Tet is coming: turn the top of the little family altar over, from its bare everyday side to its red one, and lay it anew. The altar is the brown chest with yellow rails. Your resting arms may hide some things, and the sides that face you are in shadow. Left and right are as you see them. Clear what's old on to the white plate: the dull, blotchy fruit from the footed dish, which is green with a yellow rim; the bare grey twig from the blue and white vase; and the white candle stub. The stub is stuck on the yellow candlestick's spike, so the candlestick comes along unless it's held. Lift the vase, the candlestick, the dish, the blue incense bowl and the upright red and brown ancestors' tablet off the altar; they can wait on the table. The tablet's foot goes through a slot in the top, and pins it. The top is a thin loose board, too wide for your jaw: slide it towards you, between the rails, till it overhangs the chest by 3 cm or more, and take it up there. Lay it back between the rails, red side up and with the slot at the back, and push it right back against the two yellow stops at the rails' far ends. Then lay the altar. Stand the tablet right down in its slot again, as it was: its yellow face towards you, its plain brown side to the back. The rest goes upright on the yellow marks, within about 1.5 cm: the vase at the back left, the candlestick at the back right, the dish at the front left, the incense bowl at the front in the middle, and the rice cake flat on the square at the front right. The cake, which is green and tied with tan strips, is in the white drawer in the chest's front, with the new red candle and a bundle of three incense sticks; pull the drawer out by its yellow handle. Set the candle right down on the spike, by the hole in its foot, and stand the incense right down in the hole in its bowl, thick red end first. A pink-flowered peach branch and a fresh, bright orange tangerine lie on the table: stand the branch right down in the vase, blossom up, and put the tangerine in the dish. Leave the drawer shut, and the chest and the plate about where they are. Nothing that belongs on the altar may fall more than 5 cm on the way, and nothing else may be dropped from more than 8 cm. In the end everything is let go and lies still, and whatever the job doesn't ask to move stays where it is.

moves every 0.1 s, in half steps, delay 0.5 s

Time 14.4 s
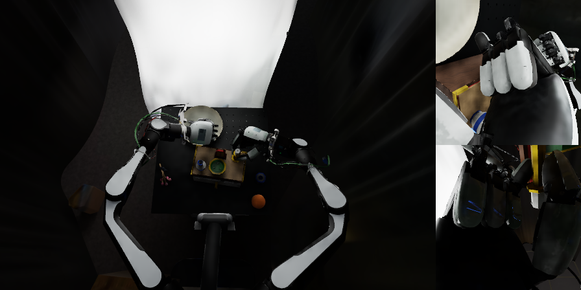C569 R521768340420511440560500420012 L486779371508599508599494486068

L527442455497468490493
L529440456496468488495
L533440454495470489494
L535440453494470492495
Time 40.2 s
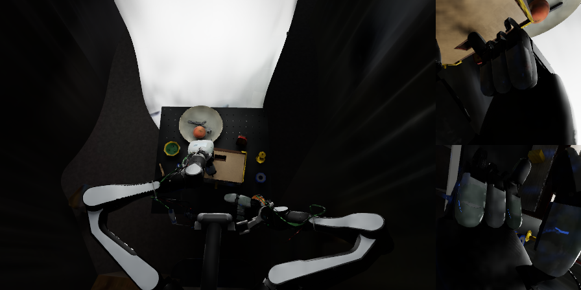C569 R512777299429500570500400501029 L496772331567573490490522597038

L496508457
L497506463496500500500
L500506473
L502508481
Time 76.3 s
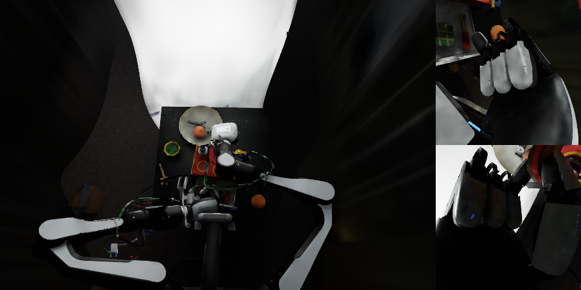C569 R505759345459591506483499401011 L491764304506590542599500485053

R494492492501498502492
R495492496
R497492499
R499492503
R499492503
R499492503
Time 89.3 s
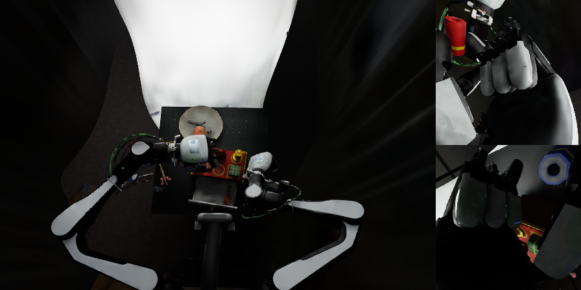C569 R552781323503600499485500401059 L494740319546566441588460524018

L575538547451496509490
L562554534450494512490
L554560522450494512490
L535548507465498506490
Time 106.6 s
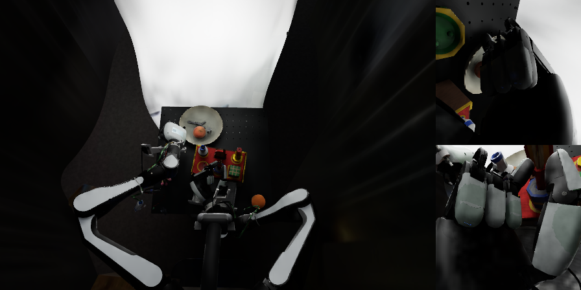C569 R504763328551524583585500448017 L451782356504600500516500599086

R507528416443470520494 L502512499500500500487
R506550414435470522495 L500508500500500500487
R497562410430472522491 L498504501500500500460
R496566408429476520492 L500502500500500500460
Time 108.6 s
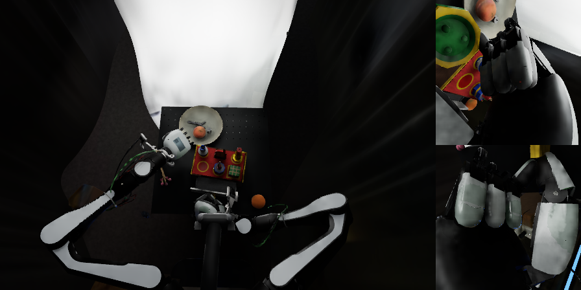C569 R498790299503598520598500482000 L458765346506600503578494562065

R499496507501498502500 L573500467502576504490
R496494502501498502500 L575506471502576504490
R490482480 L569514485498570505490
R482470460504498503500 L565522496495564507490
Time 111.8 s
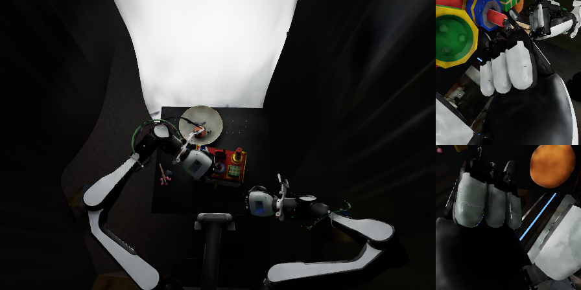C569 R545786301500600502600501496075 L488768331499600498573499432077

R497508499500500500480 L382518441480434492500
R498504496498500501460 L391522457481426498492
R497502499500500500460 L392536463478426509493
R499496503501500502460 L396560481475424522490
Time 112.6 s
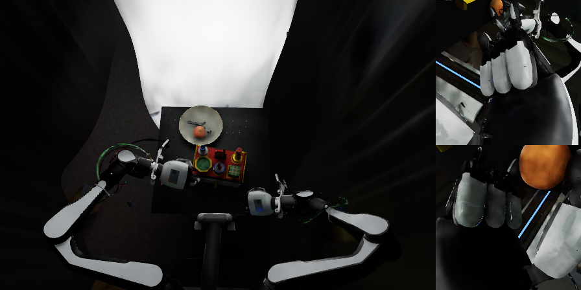C569 R544791300500600491600500498053 L472762318520597487592477467075

R479372560533542508490 L452552511484458517495
R486360574534554514490 L479524504493480508500
R488356578537556519490 L494512496497494504500
R487364576533554526490 L502506495
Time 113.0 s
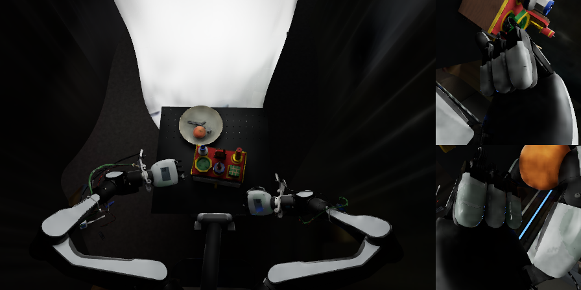C569 R543788300499600492600501496043 L453776321518597483594488530064

R484370571527550531490 L504504494
R468394565517540529490 L502502495
R450410566512530528490 L503500496
R425442560502516521490
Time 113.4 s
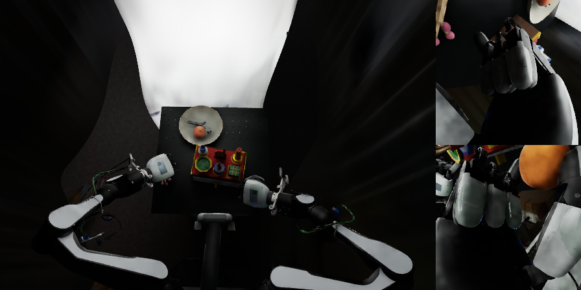C569 R538770307494600506597507476043 L444784325514597479584499554059

R406464557496508518490
R389482556489504510490
R381488558490500503490
R371490555488502504490
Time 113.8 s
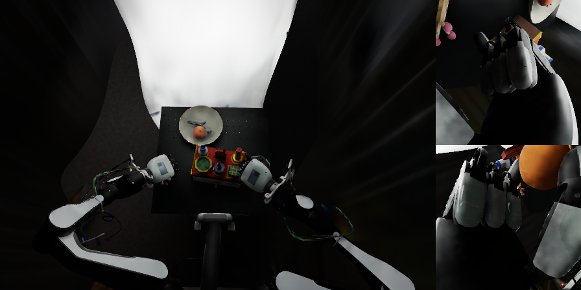C569 R536747322482595526578530445043 L444785324514597479584500554059

R367490552487504502490
R370492548487508497490
R371496541486512498490
R380518507483514493490
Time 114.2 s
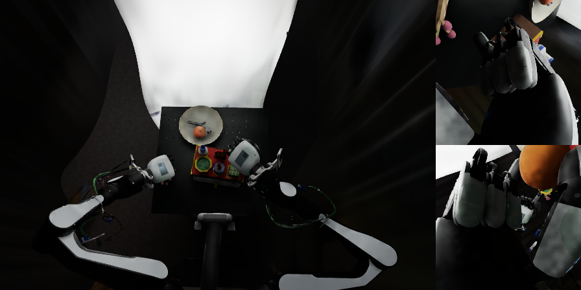C569 R524742333476594523567533434043 L444785324514597479584500554059

R391540475481514489490
R411568435477514485490
R428588411474514480490
R462578425479516481490
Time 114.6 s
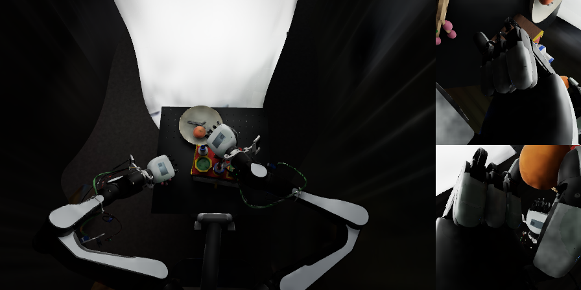C569 R508743343477596516561527425043 L444785324514597479584500554059

R486564446483514484490
R495538480494508492490
R496522500
R496508506
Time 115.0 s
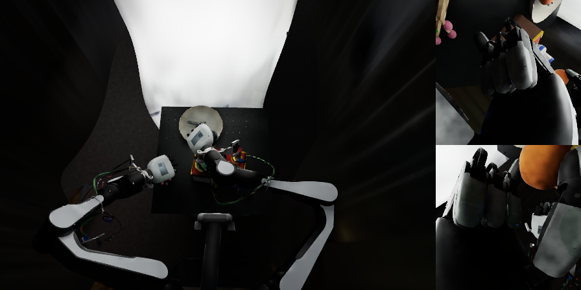C569 R492752340485599504548511413043 L444785324514597479584500554059

R497502504
hold
hold
hold
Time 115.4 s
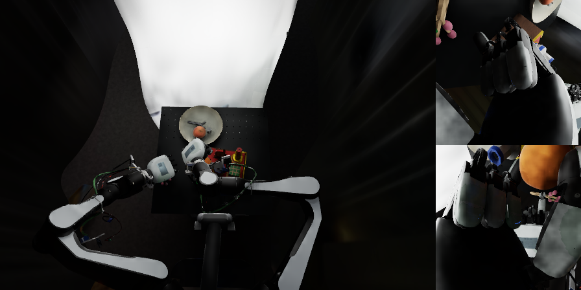C569 R489763331492600494541498409043 L444785324514597479584500554059

hold
R498498501503500501534 L503528492497500499500
R500498500502500499534 L505554484
R498494501500500500529 L509556482
R496490500501500502516 L510544488
R489462501504500503510 L509524495499500498478
R485436501505498504507 L507516496499500498478
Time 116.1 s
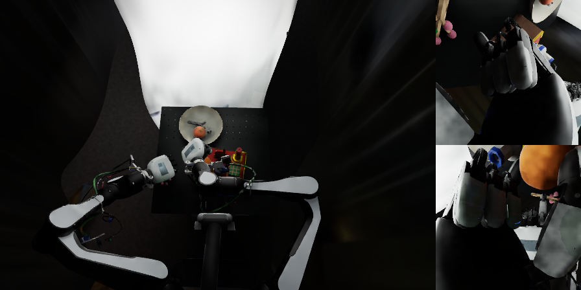C569 R489764332492600495541499409043 L444785324514597479584499554059

R509410495510498511506 L505512493499500498481
R539396489514500515505 L504508495502500499492
R592432487513508512505 L502506495500500500466
R631472492509518509505 L500504496500500500468
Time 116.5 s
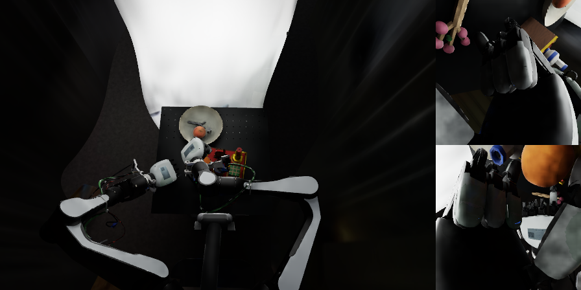C569 R488762332492600496541499409064 L446793322514597478584500554055

R655500491502526508505 L500498500500500500471
R662504492502530508505 L501494502500500500471
R662506492502534508500 L499468512503498496471
R661508490502538508500 L499446521504496495490
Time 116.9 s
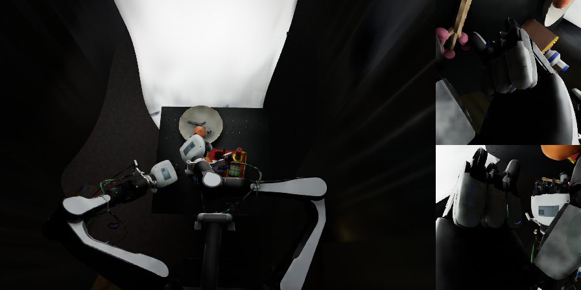C569 R488749330487599501544506410066 L446794322515597479584499554034

R659514486498542505500 L510414542498484479490
R658518485497544504500 L521394554491474464490
R649520485497542504500 L523386562486468455490
R645522485496540502500 L520386562482466451490
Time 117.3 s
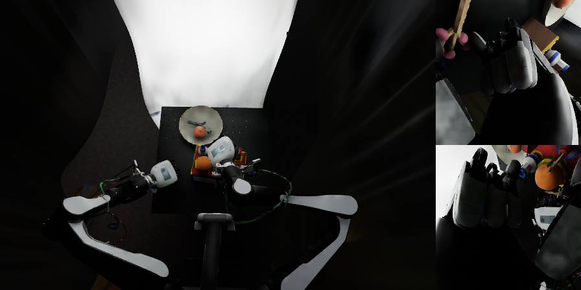C569 R513746328482598507532512406067 L446794321515596478584499554033

R604518488496530502500 L520390557478468448490
R567510491498522501500 L522392556476470447490
R529504494498510501500 L524394555472472445490
R512502496 L526392556471474443490
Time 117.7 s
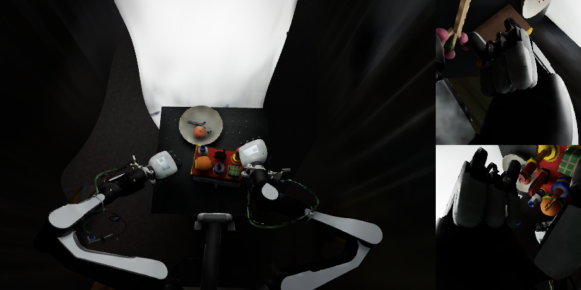C569 R536747326481598511512513402067 L451782324531591473578492561033

R504500498 L533402551467478445490
L544410547463482445490
L570438541454490449490
L591464534447496453490
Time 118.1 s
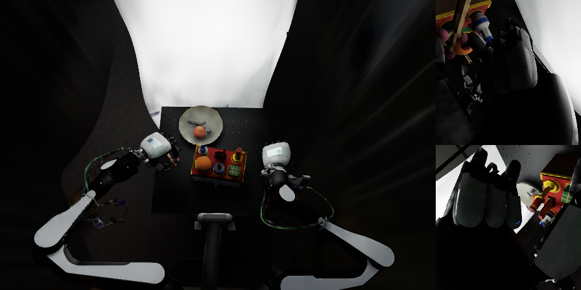C569 R555750324482597513493512401067 L457762332567566466558482580033

L608492526444500461490
L613508519445502467490
L575516511464502478490
L536520504483502488490
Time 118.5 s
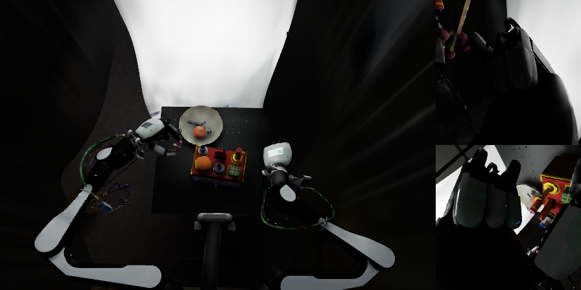C569 R556750324482598513492511401067 L465741341593518467535491593033

L507516501492500497490
L497508504
L497500504
hold
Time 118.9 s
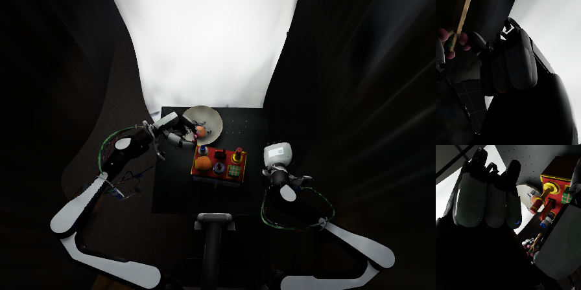C569 R556750324482598513492511401067 L482737346593480471533516593033

hold
hold
hold
hold
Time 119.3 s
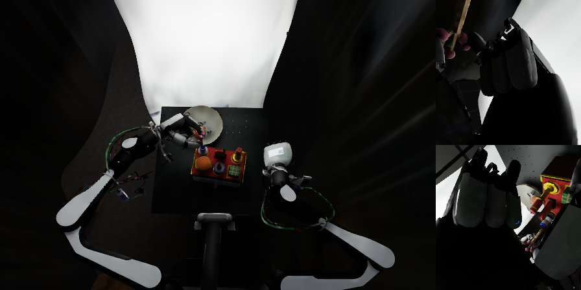C569 R556750324482598513492511401067 L484740346593476471534521592033

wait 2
L503506501
L504510500
L504516498
L504518498
L504518498
L504516498
L503518496
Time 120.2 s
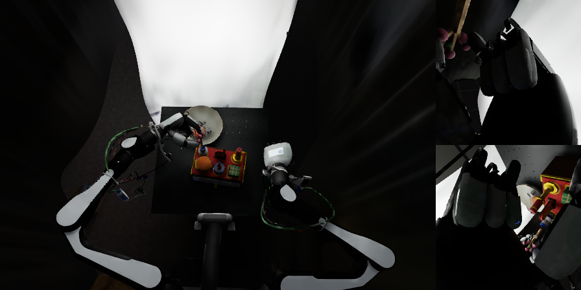C569 R556750324482598513492511401067 L484740347593475472533520592033

L501516497
L501516497
L504516498
L504514498
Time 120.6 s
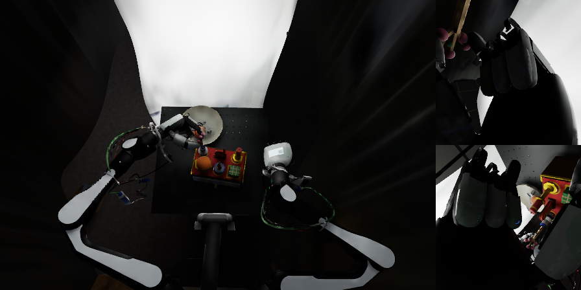C569 R556750324482598513492511401067 L484743347593476472533520592033

L503516496
L501516497
L501516497
L501514497
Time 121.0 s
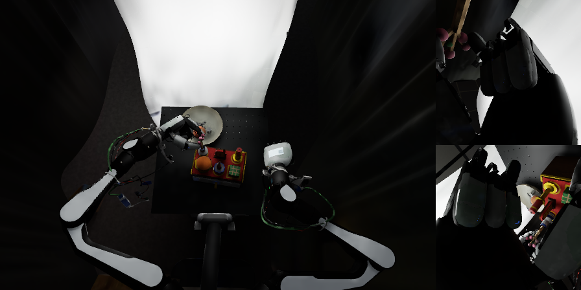C569 R556750324482598513492511401067 L484745347593475472533520592033

L503512496
L504508498
L503506496
L503504496
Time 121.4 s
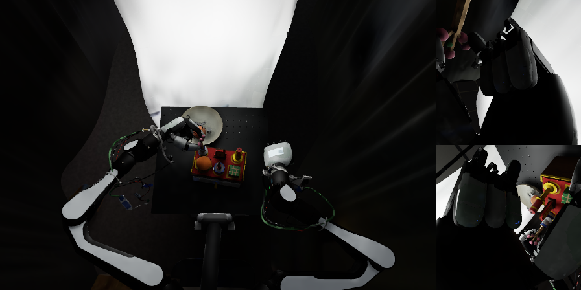C569 R556750324482598513492511401067 L484748347593475472533520592033

L501504497
L501504497
L501504497
L501504497
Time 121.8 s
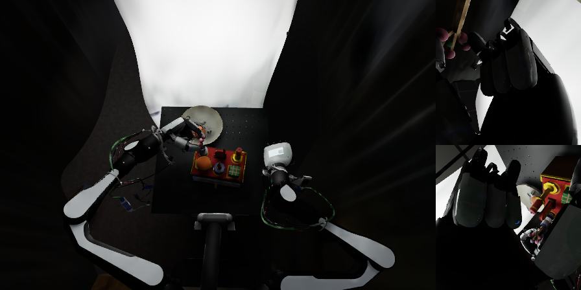C569 R556750324482598513492511401067 L484749347593475473533521592033

L501504497
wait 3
L500502500500500500525
L500502500500500500525
L496502505500498500522
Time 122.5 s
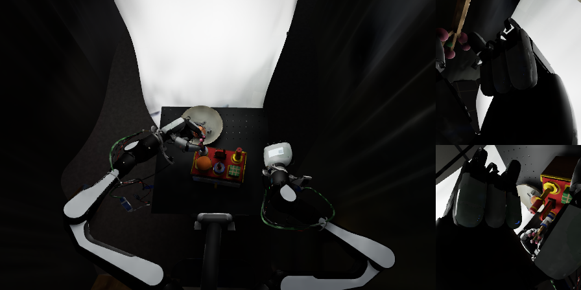C569 R556750324482598513492511401067 L485749346593475472533520592032

L494494510501496497513
L471484526502496499509
L447476541502496499507
L428468500519500511506
L420460453532508519505
L410470429543512532505
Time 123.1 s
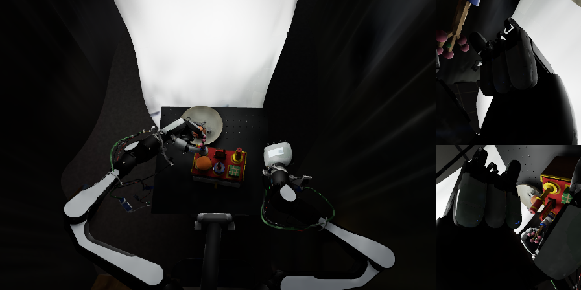C569 R556750324482598513492511401067 L484750346593476472533521592044

L397480438555510542505
L390494477557504545505
L390502509556502543500
L421502520542500535500
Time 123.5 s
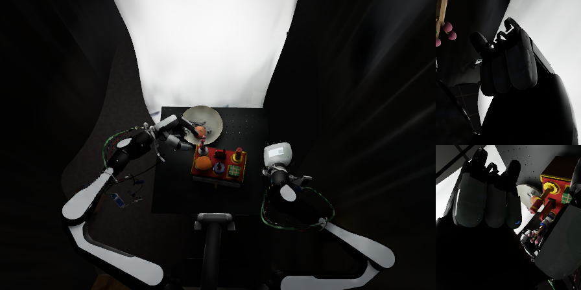C569 R556750324482598513492511401067 L476749347594484469533517593047

L451500514528500524500
L479496508514500511500
L496490502
L503490501
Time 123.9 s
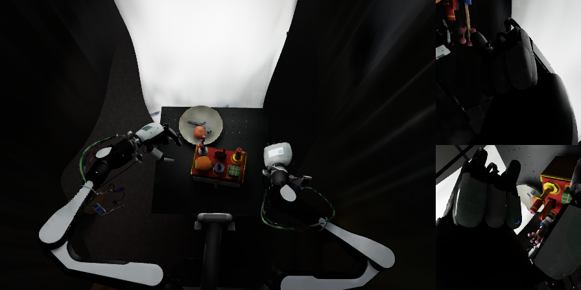C569 R556750324482598513492511401067 L458750339589527462541494591047

L503492501
L503492501
L503492501
L502494499
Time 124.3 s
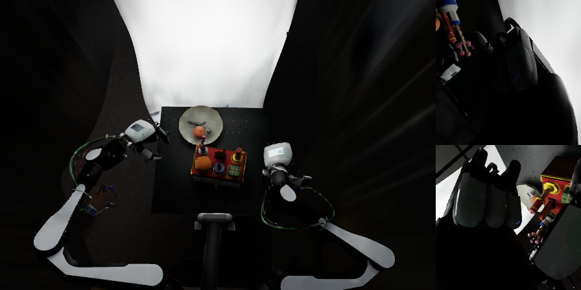C569 R556750324482598513492511401067 L449752341582547468543486589048

hold
hold
hold
hold
hold
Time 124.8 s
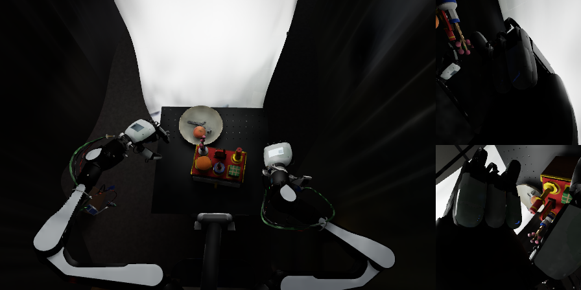C569 R556750324482598513492511401067 L449751341582547468543485589048

hold
hold
hold
hold
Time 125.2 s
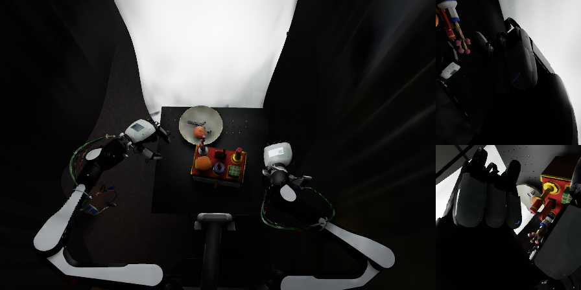C569 R556750324482598513492511401067 L450751341583546468543485589048

hold
hold
hold
hold
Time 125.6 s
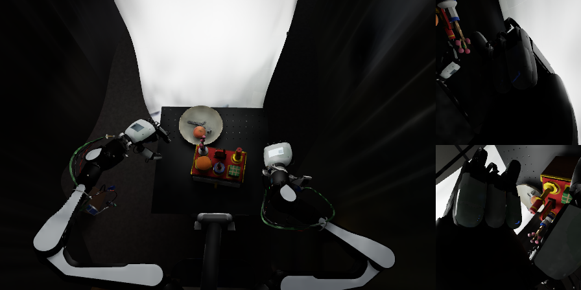C569 R556750324482598513492511401067 L450751341583546468543485589048

hold
hold
hold
hold
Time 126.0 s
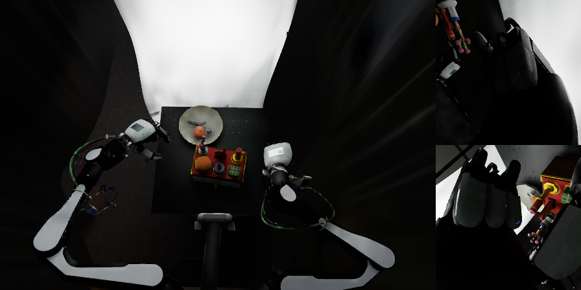C569 R556750324482598513492511401067 L450751341583546468543485589048

done
